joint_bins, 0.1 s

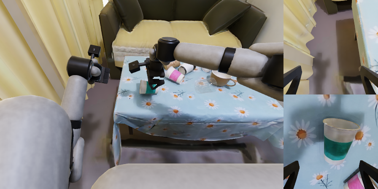R joints -60 18 -64 -90 -16 50 -66, 571 11 115, 20 10 -98, 97 13 21, 89. L joints -4 19 5 -130 6 80 -4, 589 274 134, 74 11 -66, -4 -98 -21, 89. Torso joints 320. Base. Camera 64 59 534, 70 0 -71, 0 -100 0

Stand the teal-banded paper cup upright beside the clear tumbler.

128 128 128 128 128 128 128 253 128 128 128 128 128 128 128 254 128 132 130 128
